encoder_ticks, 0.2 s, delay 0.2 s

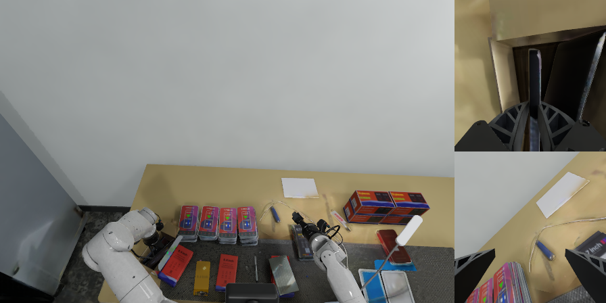R joints -106 -40 97 -120 105 18 -37, 478 -289 221, 84 15 -51, -26 -72 -64, 89. L joints -25 -46 81 -82 -98 32 -23, 384 409 72, -3 -3 -100, -51 -86 4, 16. Camera -74 69 1292, 68 0 -74, 3 -100 2
838,1589,3153,682,3248,2256,1622,89,1759,1529,2966,1116,934,2413,1787,16

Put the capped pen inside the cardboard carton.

838,1589,3153,682,3248,2256,1622,90,1635,1553,3012,1055,962,2446,1757,27
